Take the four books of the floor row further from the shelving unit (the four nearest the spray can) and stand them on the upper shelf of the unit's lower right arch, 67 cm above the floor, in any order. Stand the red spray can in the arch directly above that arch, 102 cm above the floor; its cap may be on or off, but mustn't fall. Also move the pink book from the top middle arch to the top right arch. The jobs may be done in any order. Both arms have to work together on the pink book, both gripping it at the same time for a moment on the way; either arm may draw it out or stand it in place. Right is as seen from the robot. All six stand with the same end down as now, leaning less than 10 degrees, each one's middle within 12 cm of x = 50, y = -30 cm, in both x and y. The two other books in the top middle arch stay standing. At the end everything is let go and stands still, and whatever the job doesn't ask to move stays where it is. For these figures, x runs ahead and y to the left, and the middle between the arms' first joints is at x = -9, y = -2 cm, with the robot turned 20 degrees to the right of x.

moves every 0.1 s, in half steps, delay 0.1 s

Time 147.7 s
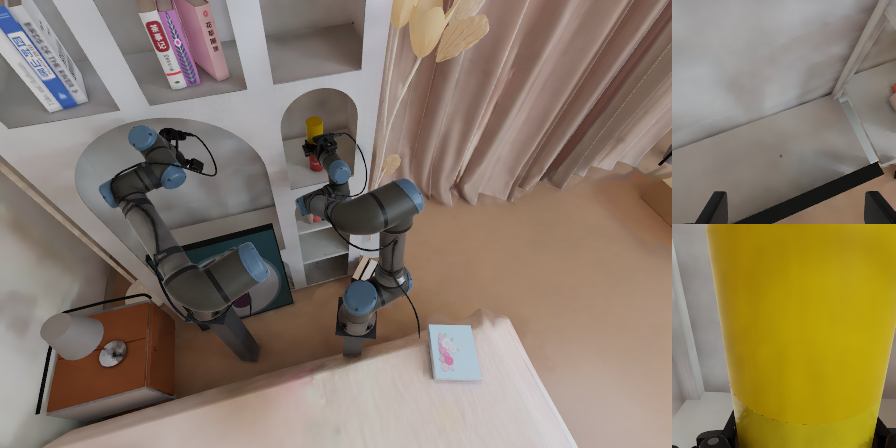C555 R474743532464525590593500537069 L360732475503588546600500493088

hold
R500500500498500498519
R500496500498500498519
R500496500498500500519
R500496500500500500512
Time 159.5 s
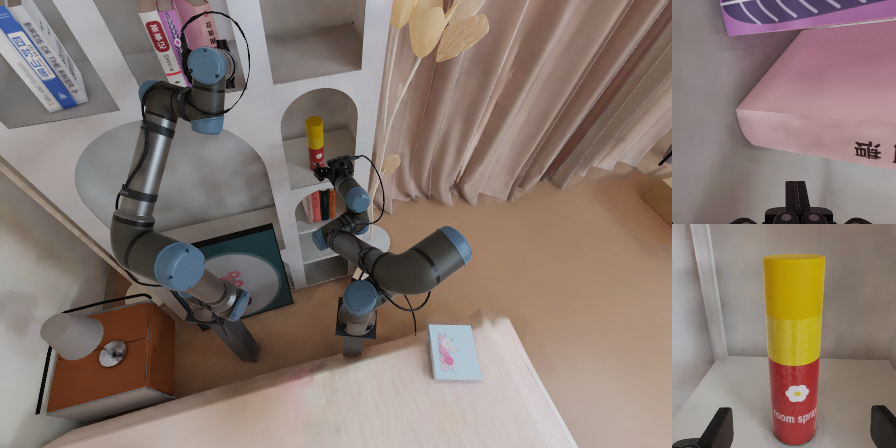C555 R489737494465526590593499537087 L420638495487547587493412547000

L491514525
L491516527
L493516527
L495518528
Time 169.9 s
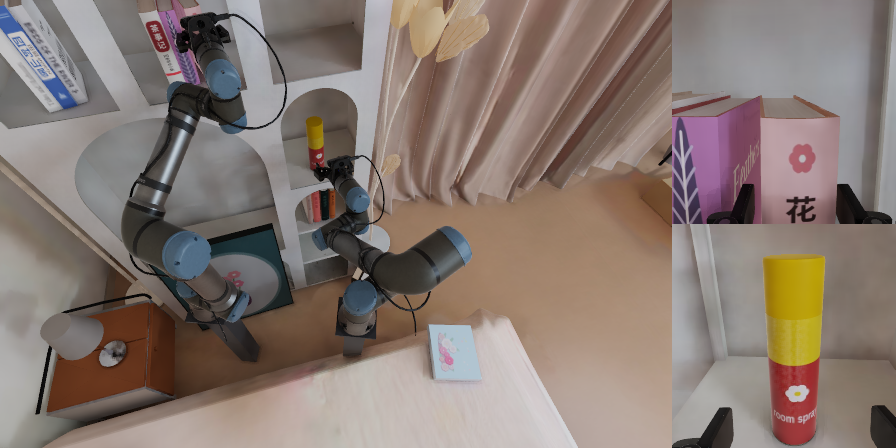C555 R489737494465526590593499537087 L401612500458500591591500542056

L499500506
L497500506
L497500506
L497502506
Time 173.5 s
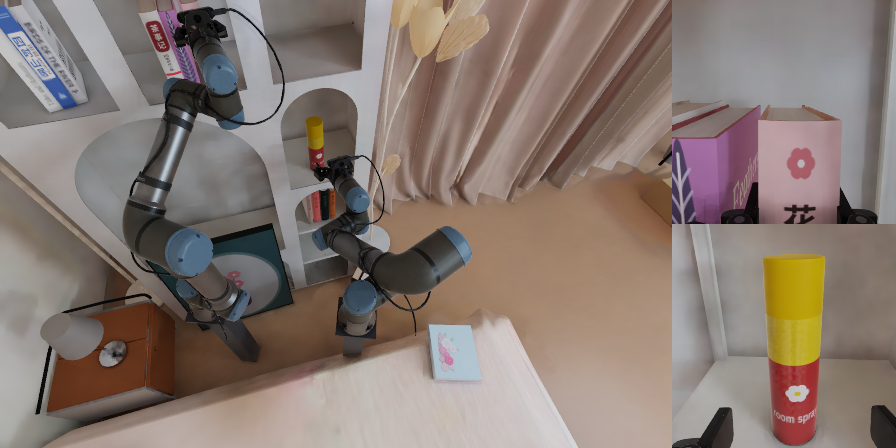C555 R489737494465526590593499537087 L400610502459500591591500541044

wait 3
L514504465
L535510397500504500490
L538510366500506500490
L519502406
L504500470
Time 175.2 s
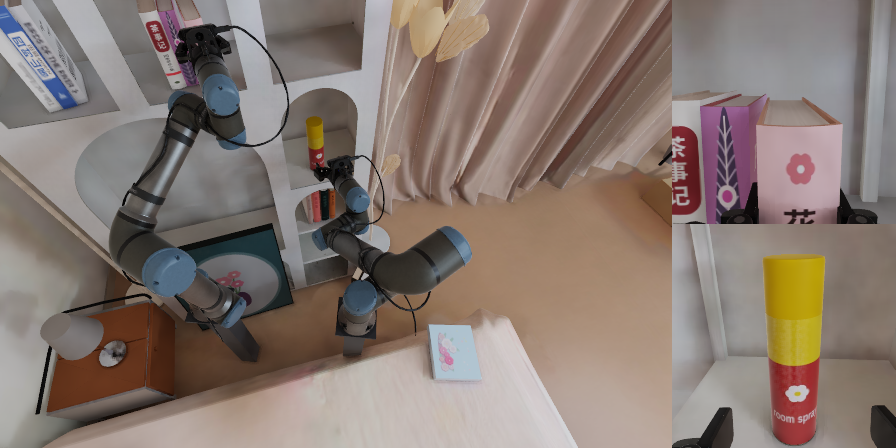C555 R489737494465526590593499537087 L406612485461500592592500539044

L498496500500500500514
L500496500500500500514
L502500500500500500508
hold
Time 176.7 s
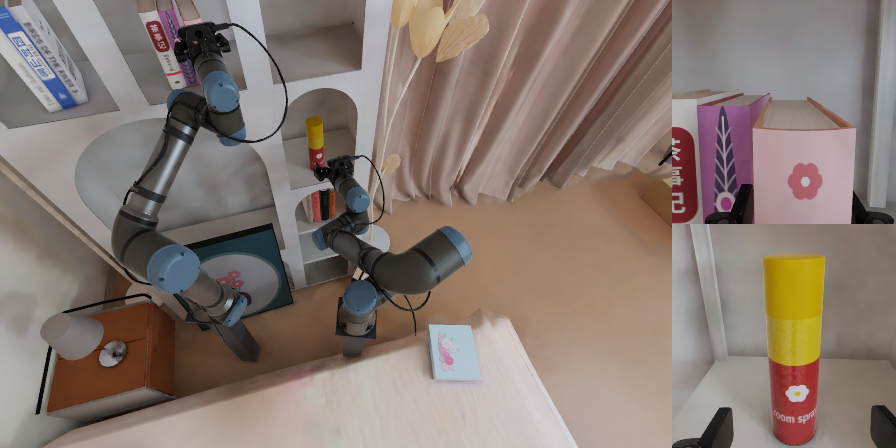C555 R489737494465526590593499537087 L404612488460500592592500540058

L500500500500498500460
L500500500500500500460
L500502500500500500460
L500502502500500502460
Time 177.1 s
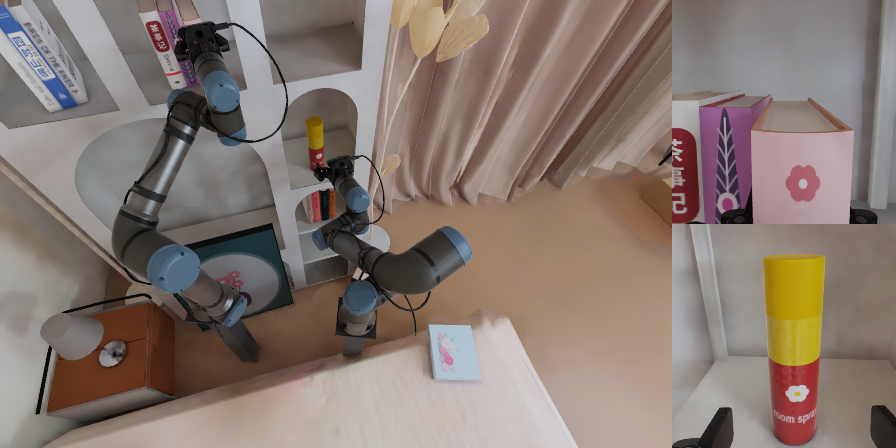C555 R489737494465526590593499537087 L403612488460500591591500540044

L500502502500498502460
hold
hold
hold
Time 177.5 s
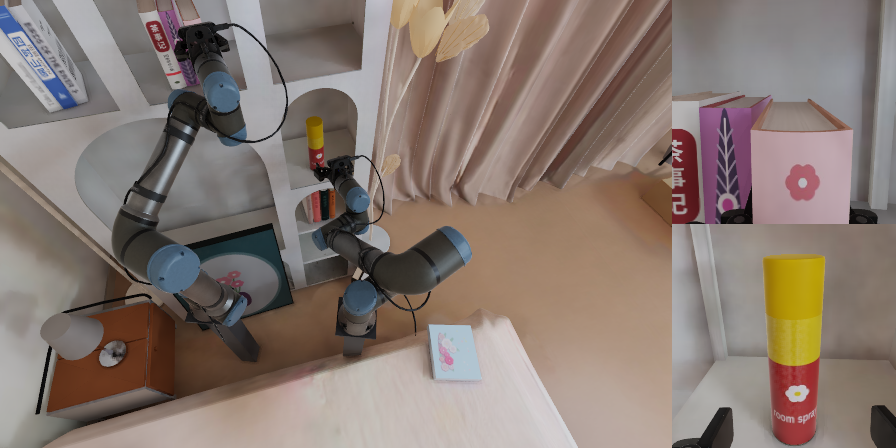C555 R489737494465526590593499537087 L403612488459499591591500541044

hold
L500490500511500505490
L502478500523500511490
L505476491523500509490
L508482485513500506490
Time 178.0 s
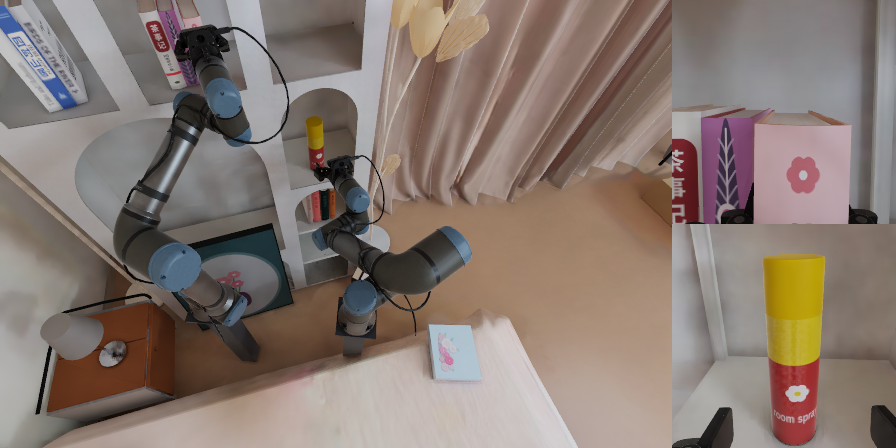C555 R489737494465526590593499537087 L404610488460490591591500541044

L506492485
L506492487
L506494487
L508490483
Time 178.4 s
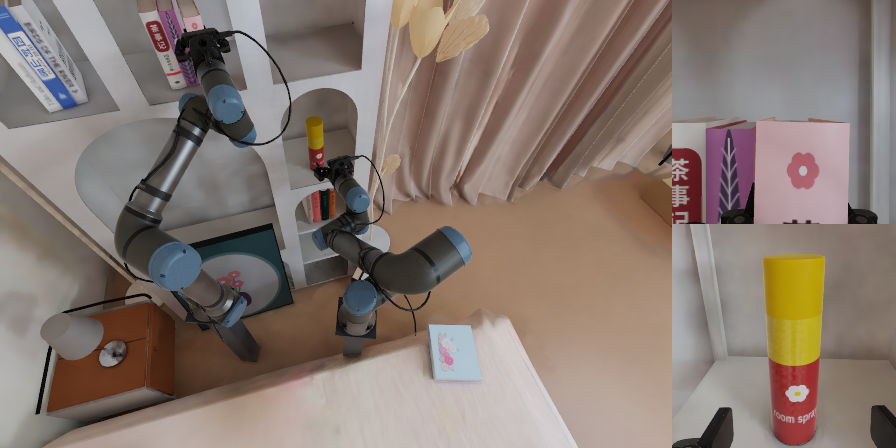C555 R489737494465526590593499537087 L405608485460486591591500541044

L508488483
L508484483
L506478483
L506476485
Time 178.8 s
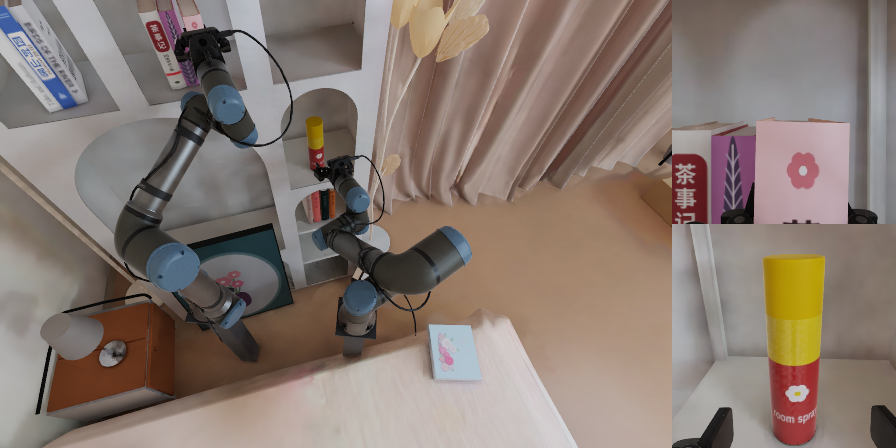C555 R489737494465526590593499537087 L406606482460486591591500541044

L508474485
L508476485
L505484491
L500492496
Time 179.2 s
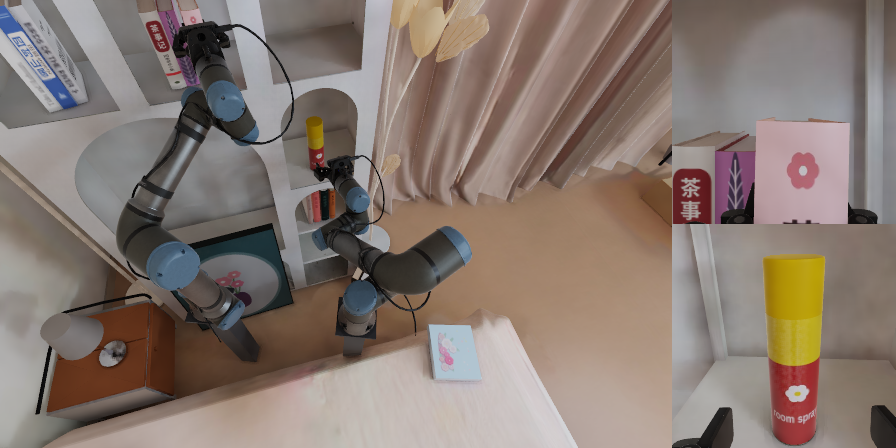C555 R489737494465526590593499537087 L407602480460486591591500541044

hold
hold
L514500484502504500490
L549504442504516500490
L586512388508532501490
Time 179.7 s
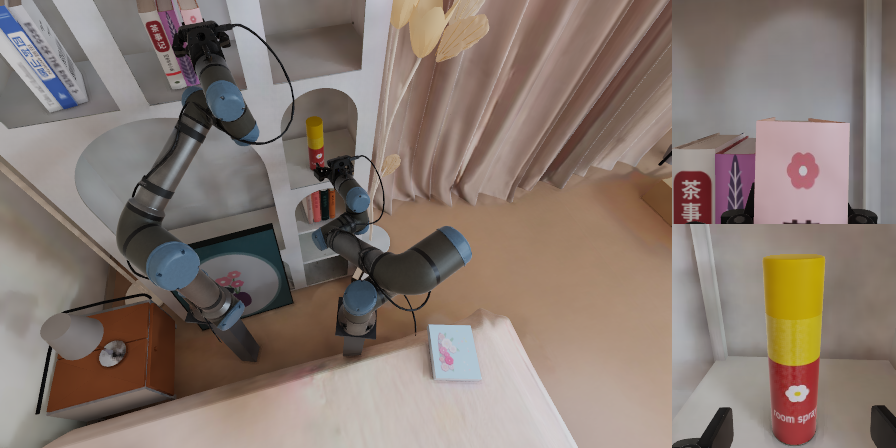C555 R489737494465526590593499537087 L409602478462485591592500539044

L600520343510546499490
L585528331510548499490
L561530348508542499490
L533522397506528499490
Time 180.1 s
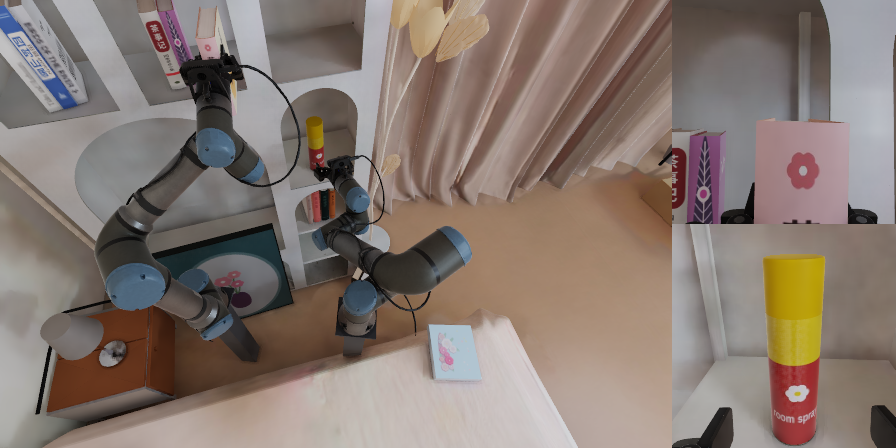C555 R489737494465526590593499537087 L425606451487480597599499513044

L512510453502514498490
L499502488
hold
hold
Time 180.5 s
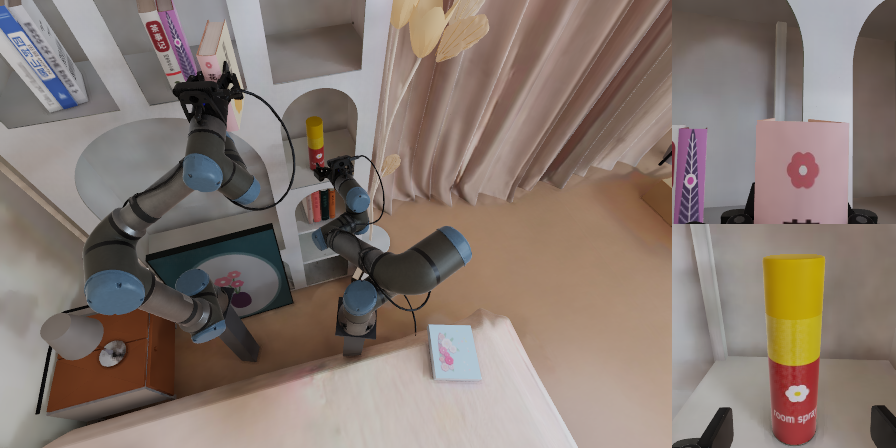C555 R489737494465526590593499537087 L428608442496478598600498504044

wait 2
L527494511500502500490
L598488540498510500490
L684486577496520502490
L736498599492524501490
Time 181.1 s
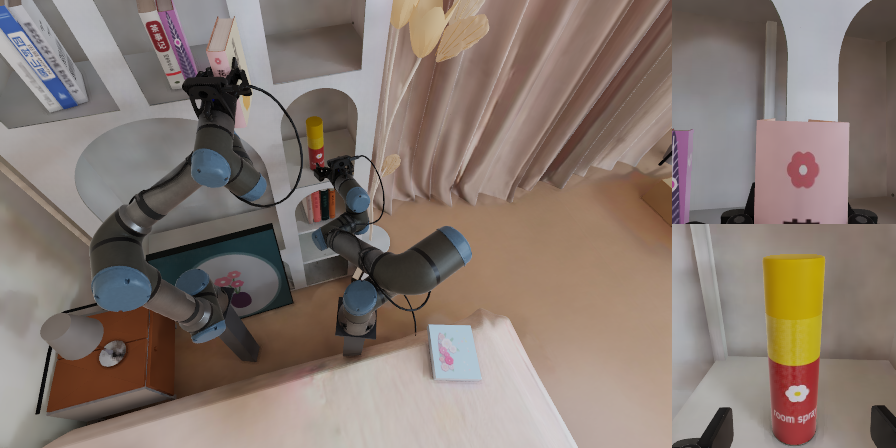C555 R489737494465526590593499537087 L438607446499479598600498500044

L726514596492522501490
L661520570492516499490
L577514533496508500490
L517502510
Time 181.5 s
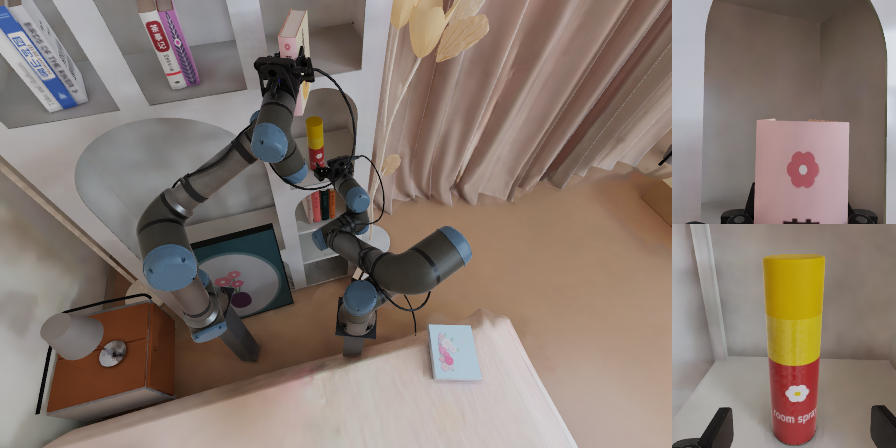C555 R489737494465526590593499537087 L474609461512484598599498488044

hold
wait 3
R498496502504500500500
R492480503510498501500
R484460502520494498500
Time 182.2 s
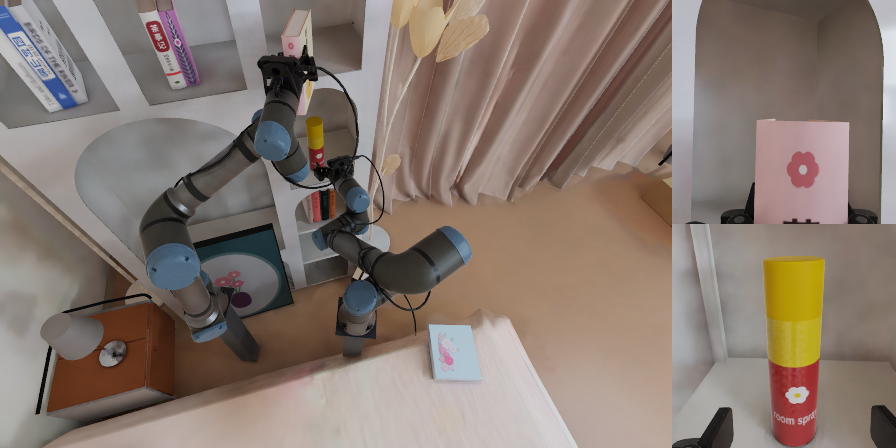C555 R489736494464524590593499537087 L475609462512484598599498487044

R476438501529492497500
R470422498539490497500
R470412494544492499500
R473406487551492498500
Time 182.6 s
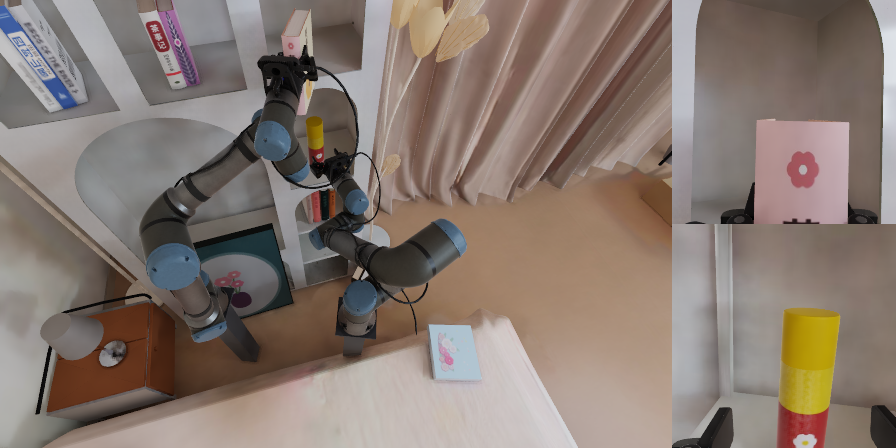C555 R485724494460507591591490540087 L475609462512484598599498487044

R476404479550496500500
R483408472552498500500
R488416466550500502500
R494428465548502500500
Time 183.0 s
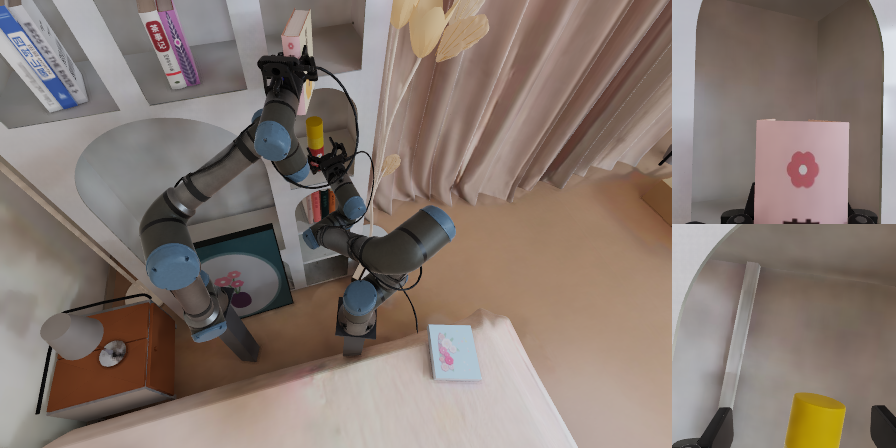C555 R481707490458477588590478537087 L475609462512484598599498487044

R498438464540504501500
R502452468534504502500
R503464472526504503500
R502480484516502502500
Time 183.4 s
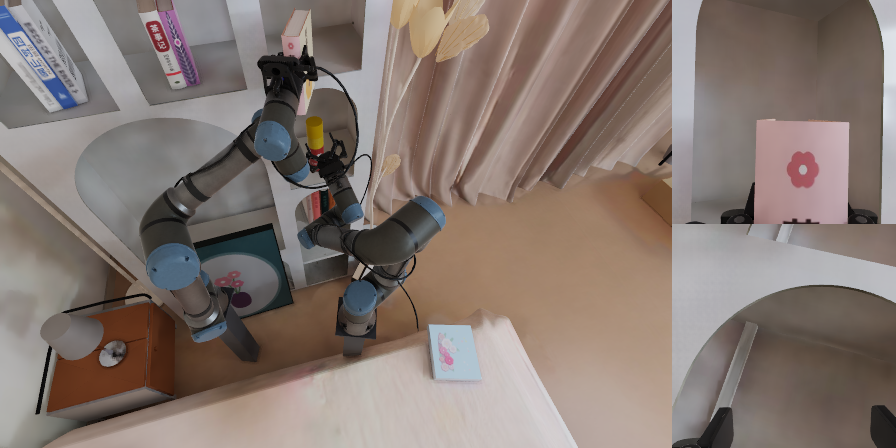C555 R481696483460455580591470529087 L475609462512484598599498487044

R501492492506502501500
hold
hold
hold
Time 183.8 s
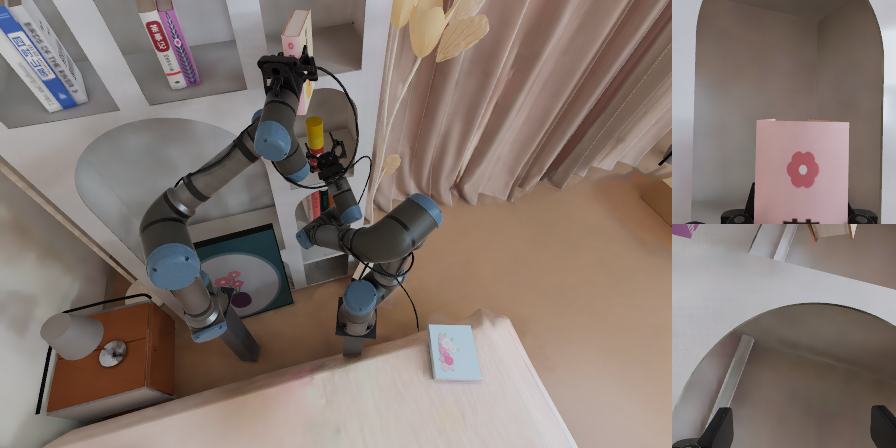C555 R482695482461452578591469526087 L475609462512484598599498487044

hold
R496486498506500501500
R487450492522502505500
R476404483539506511500
R469374472554512519500
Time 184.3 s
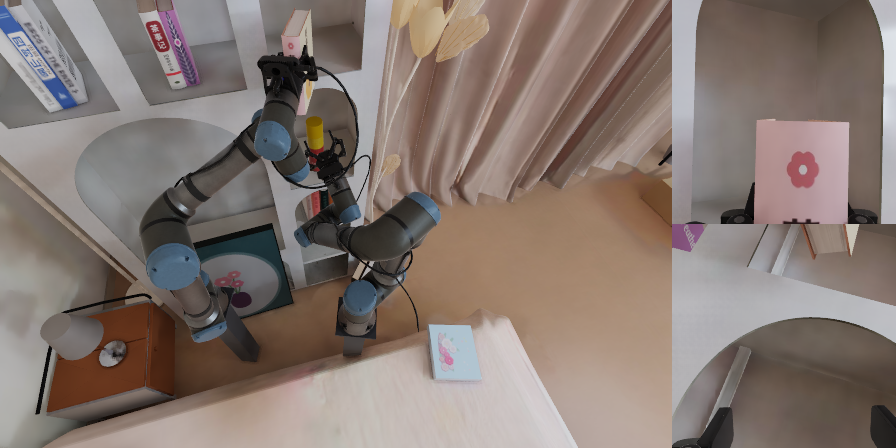C555 R480689481463445574592469523087 L475609462512484598599498487044

R473368458561518526500
R480384449563524532500
R486410446558526535500
R492442449548524536500
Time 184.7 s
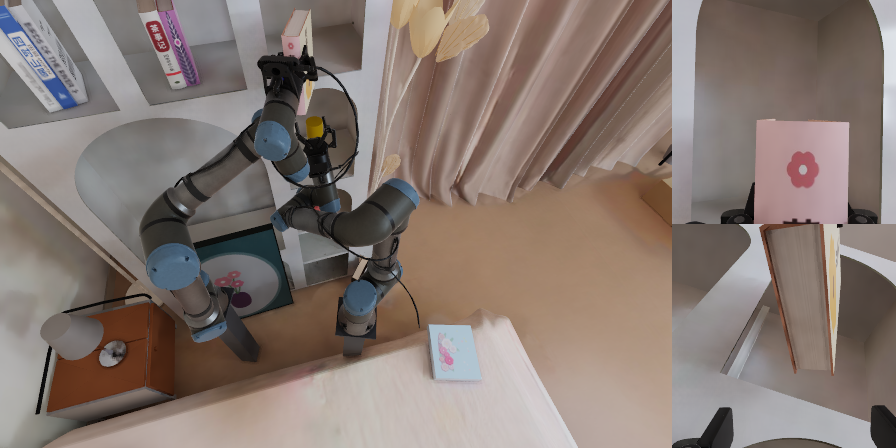C555 R476666473482415550598480501087 L475609462512484598599498487044

R497468459534520532500
R499488474519512522500
R499496490509506511500
hold
